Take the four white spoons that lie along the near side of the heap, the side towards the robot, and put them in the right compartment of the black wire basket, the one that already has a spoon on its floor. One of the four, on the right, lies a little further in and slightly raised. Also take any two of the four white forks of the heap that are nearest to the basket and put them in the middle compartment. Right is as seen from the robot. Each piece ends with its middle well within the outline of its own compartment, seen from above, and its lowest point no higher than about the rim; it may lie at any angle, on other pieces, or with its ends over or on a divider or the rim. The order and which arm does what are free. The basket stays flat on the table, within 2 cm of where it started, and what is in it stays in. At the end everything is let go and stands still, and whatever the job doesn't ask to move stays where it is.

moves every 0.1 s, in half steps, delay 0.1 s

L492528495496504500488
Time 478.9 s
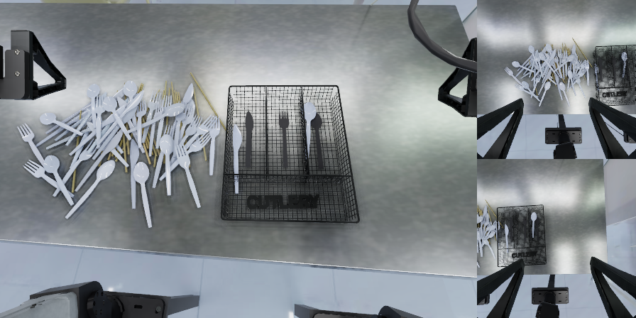C564 R565562297503587549600501493098 L429563308505588547600499493098

L483556489492510503488
L478580484490514503494
L479578488494518503488
L481572492498522502488
L482568496500524502494
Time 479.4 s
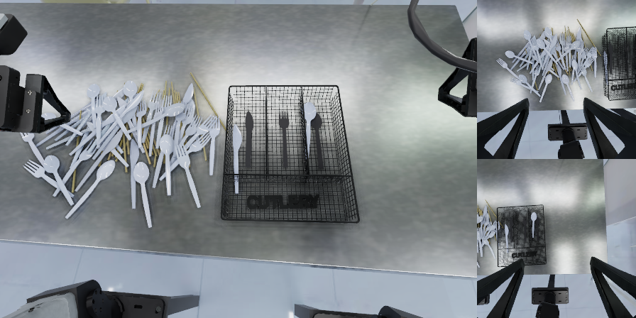C564 R565562297503587549600501493098 L425577304505593537599499489079

L480570496500524504488
L480572496500524504489
L482572496500524502494
L480572496500524502488
L480572496498524502488
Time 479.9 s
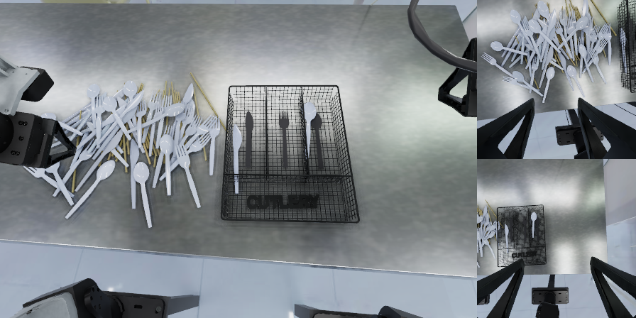C564 R565562297503587549600501493098 L420594301507595530598499479063

L480574496498524502493
L480578496496524502488
L479584494494524503488
L479582494494524501494
L486554499498518500500
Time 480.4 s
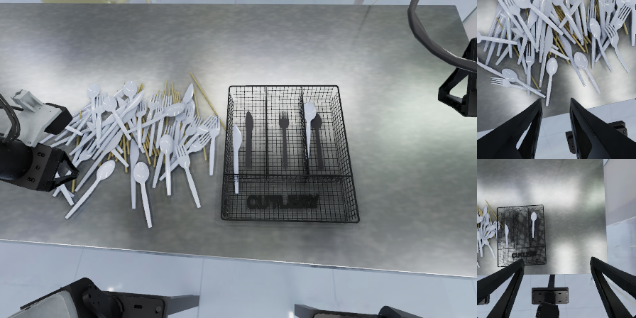C564 R565562297503587549600501493098 L416611297509597524595499468043

L486548501500516500488
L490544501500516502488
L490548495496514500494
L491546493494512499500
L491536493496510500500
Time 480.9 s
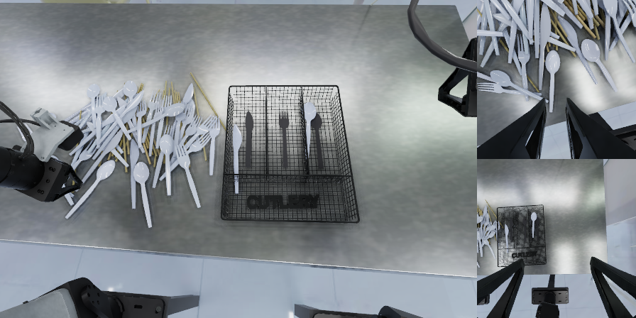C564 R565562297503587549600501493098 L413621297509597521592500460031

L493530493496508500500
L495526492496508500500
L495522492496506498500
L497524490496506498500
L497524488494504499500
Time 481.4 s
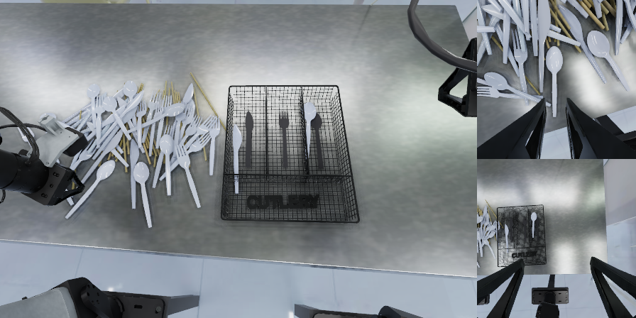C564 R565562297503587549600501493098 L411625297509598520590501457031

L499526488494504499500
L499520488494504497500
L501514488496502496500
L501510490
L505508490
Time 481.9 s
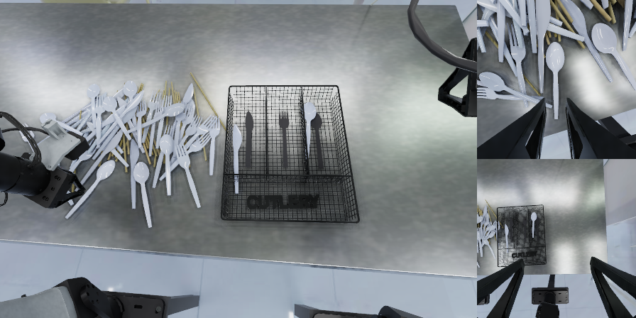C564 R565562297503587549600501493098 L410628296509598519590501455031

L505508490496502496500
L505508490494502497500
L505506492496502496500
L505504492
L503502494
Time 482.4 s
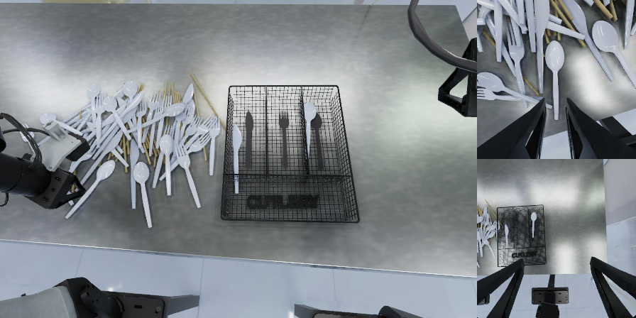C564 R565562297503587549600501493098 L410628296509598519589500455031

L504500496
L504500498
L504500498
hold
hold
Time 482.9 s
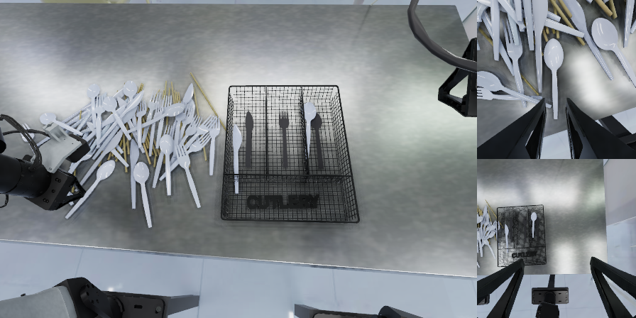C564 R565562297503587549600501493098 L410629295510598518589500455031

L502504504
L501510506500498500500
L501514510
L499518512
L497514514
L495514514
L497516512
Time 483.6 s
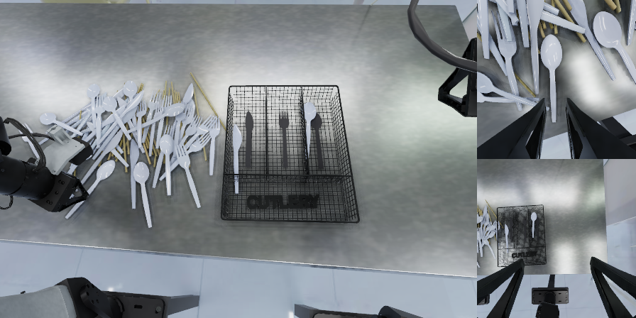C564 R565562297503587549600501493098 L410631295511598516589497455031

L497518510
L497520510
L497518512
L497514512
L497514512
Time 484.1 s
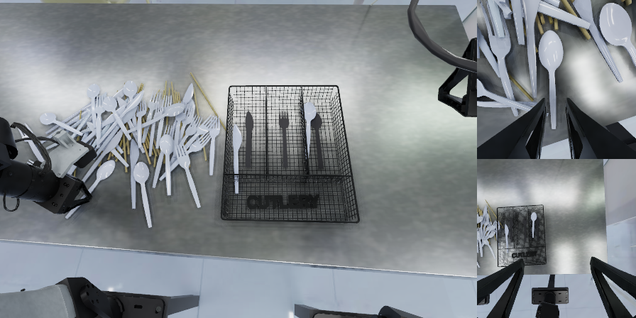C564 R565562297503587549600501493098 L410635295511598516589497455031

L497514512
L497518512
L497518512
L497520512
L497514512
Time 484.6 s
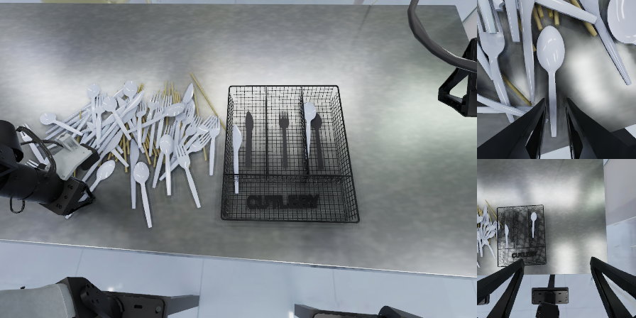C564 R565562297503587549600501493098 L410638295511598516589497455031

L497514512
L500500500500500500500
hold
L500498500
hold
L500500504
L500502504
L500502504500500500475
L500502502502500500475
L500502502500500500488
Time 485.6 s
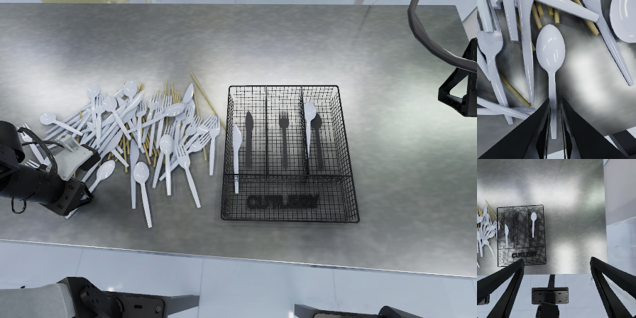C564 R565562297503587549600501493098 L410638295511598516589497455014

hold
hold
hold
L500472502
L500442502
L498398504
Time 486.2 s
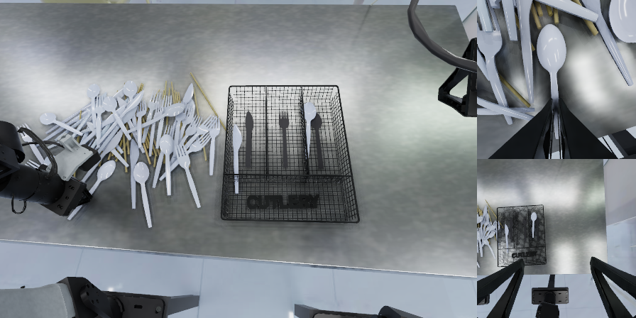C564 R565562297503587549600501493098 L411638294512598515589496455010

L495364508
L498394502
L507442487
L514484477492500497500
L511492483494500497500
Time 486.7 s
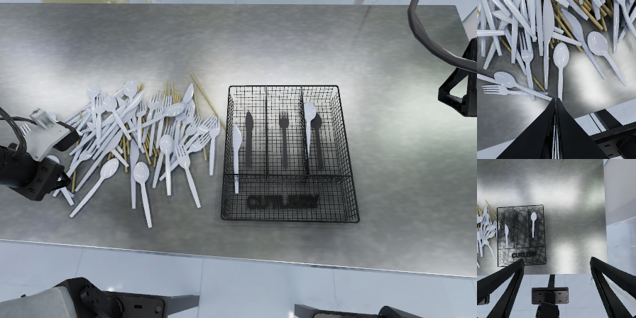C564 R565562297503587549600501493098 L409621297510598517589499455003

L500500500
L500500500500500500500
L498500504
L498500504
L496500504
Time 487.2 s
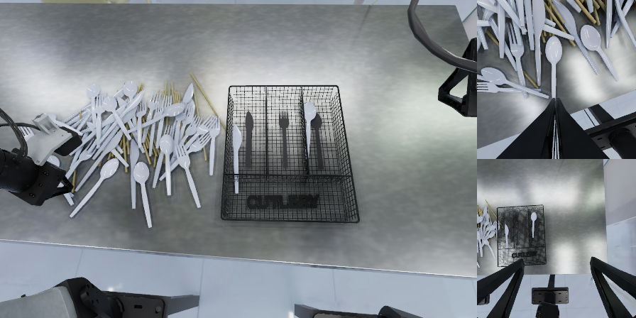C564 R565562297503587549600501493098 L411621294512598513589495455003

L497500506
L497504508504500502525
L497510512504502504525
L499514514506502503514
L501520514506502503500
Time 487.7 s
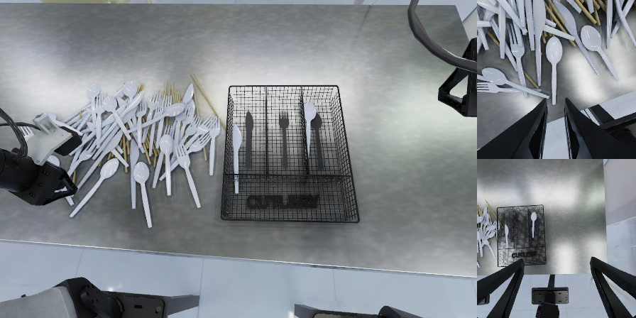C564 R565562297503587549600501493098 L411622294512598514589496455028

L501524514506502503500
L499522516506502503500
L498522518506502503500
L498524518506500503500
L499526516506500503500
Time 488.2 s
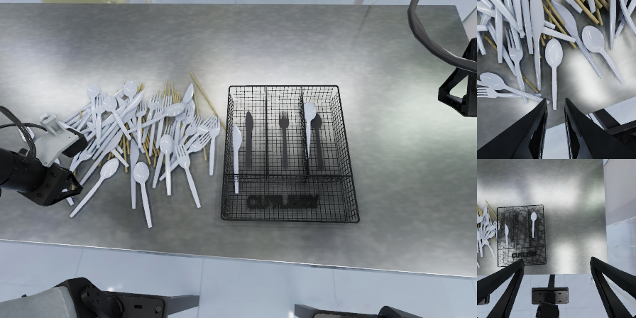C564 R565562297503587549600501493098 L412624296511598516588498453028

L499524514
L499524514
L497524512
L499526508
L499528506
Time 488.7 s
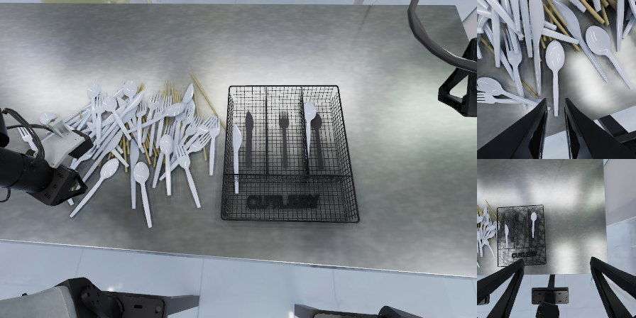C564 R565562297503587549600501493098 L412628297510598517588499452028

L499528506
L497522508
L497522508
L497522508
L498526504
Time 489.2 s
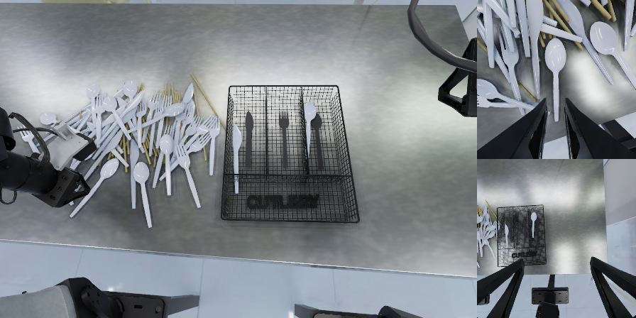C564 R565562297503587549600501493098 L412631297510598518588499453028

L498528504
L498528504
L499522506
L499522506
L497524506
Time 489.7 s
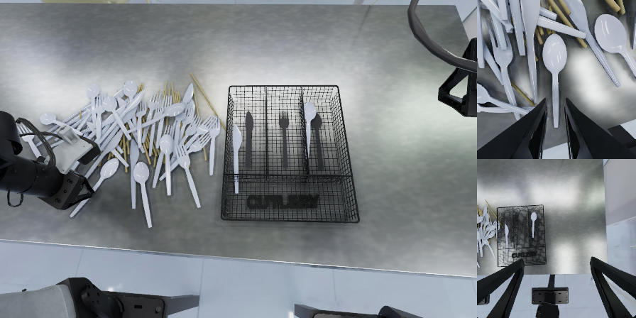C564 R565562297503587549600501493098 L412634297510598517588499453028

L499528506
L498528504
L498526504
L499522506
L499522506
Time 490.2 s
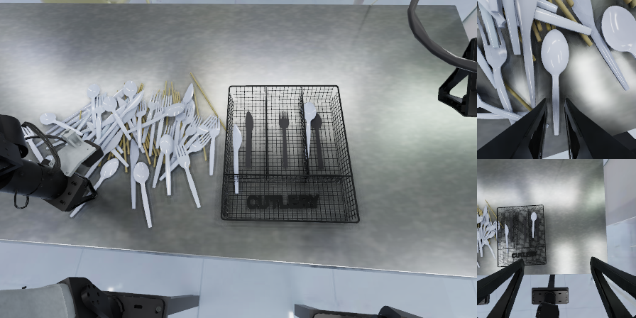C564 R565562297503587549600501493098 L412637297510598517588499453028

L499524506
L498526504
L500500500
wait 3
L498502502
L498504502
L500504502500500500478
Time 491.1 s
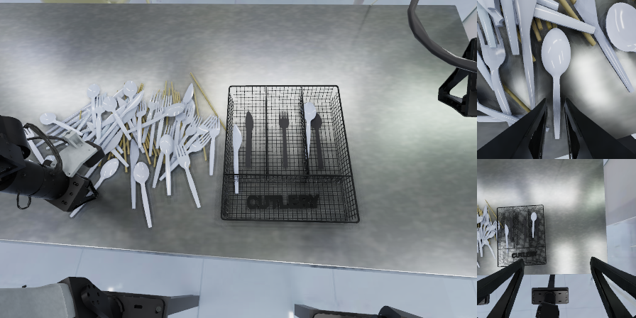C564 R565562297503587549600501493098 L412638297510598518588499453028

L500504500500500500478
L500504500500500500490
L500504500
L502504498
L502504498
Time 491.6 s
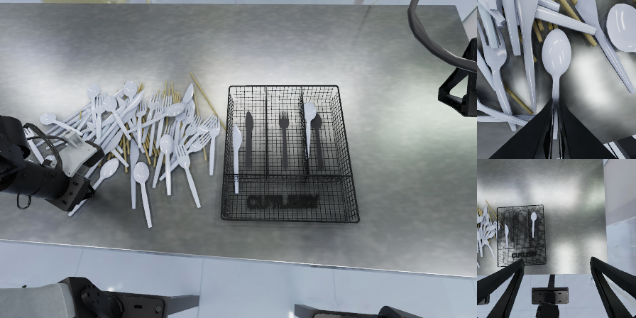C564 R565562297503587549600501493098 L411638298510598518588500453009

L502474498
L502444498
L500400500
L498366504
L500398500
L507446487494500497500
L512488477487500493500
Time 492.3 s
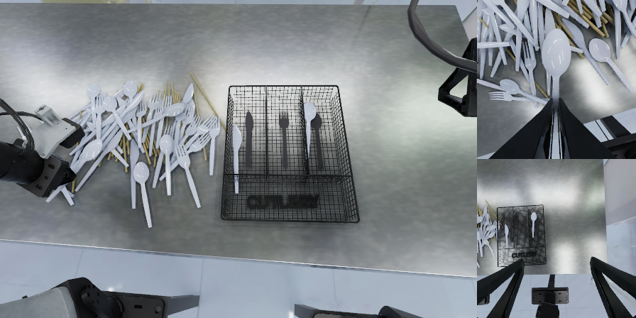C564 R565562297503587549600501493098 L410621300508597523588504453009

L509496483490500495500
L504494496
L500494502
L498494504
L496494504
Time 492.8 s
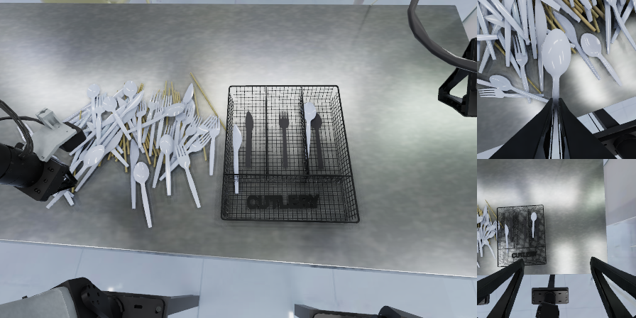C564 R565562297503587549600501493098 L412621297510598518588499453009

L498496502
hold
hold
hold
L529500506500498500500
L559500511500494498500
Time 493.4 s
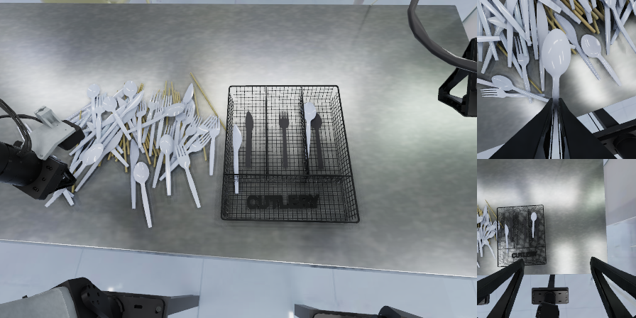C564 R565562297503587549600501493098 L412620298510598518588499453009

L581500513500490498500
L583500509502484498500
L579502505500480498500
L577502507500478498500
L577504509500476500500
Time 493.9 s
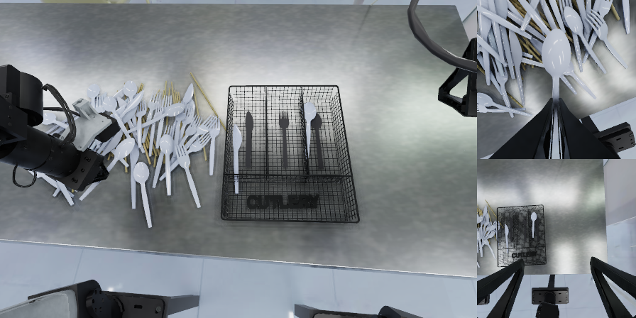C564 R565562297503587549600501493098 L430620300513598516588496453009

L575504511502476500500
L573504514502476500500
L574504516504474500500
L574502518504474500500
L574502524504476500500
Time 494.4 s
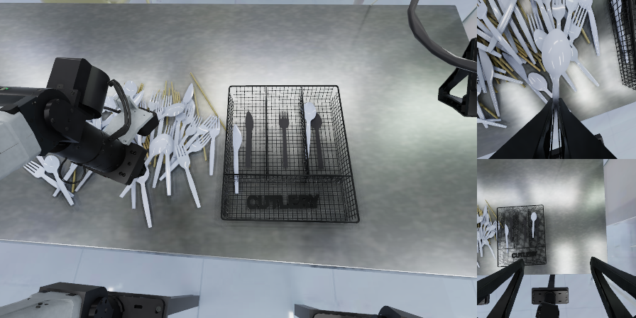C564 R565562297503587549600501493098 L448620301514598515591494459009

L575498530504476498500
L577496535506476497500
L577496535508476497500
L579496533508476497500
L579496531506476497500
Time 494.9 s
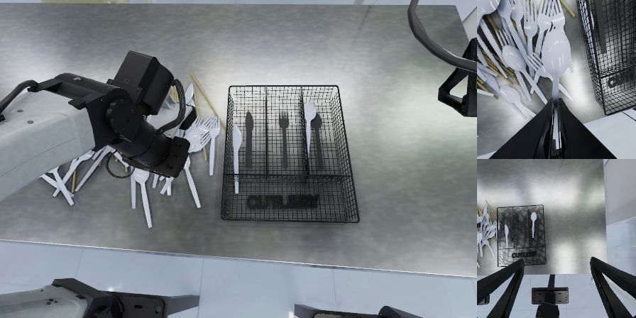C564 R565562297503587549600501493098 L466620304514598514594491466009

L579494533506478497500
L579496533508478497500
L579498531508478497500
L581498531506480497500
L581496533506480497500
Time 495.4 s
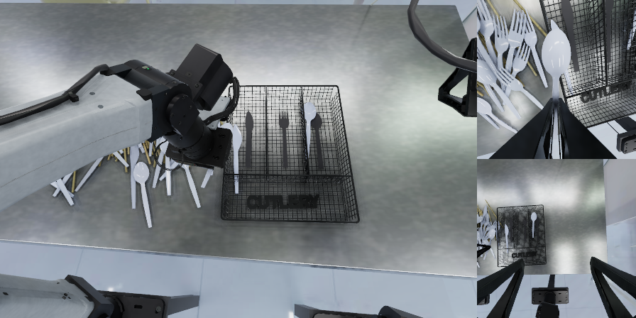C564 R565562297503587549600501493098 L484620307515598514596489473009

L581496533506480497500
L579498527506480499500
L579500525504480500500
L576502523504480500500
L574504522502482502500
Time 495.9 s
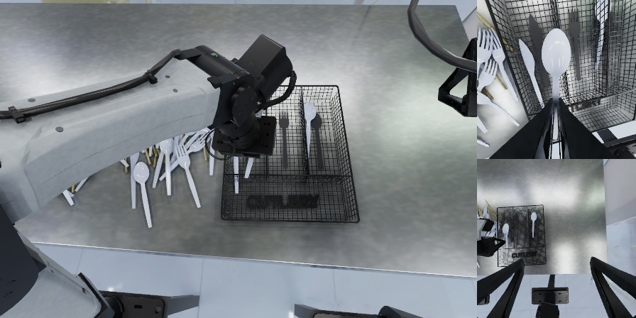C564 R565562297503587549600501493098 L503619311517597516597486481009

L572504522502482502500
L574504522502482502500
L572504520502482502500
L572506520502482502500
L570508520502482504500
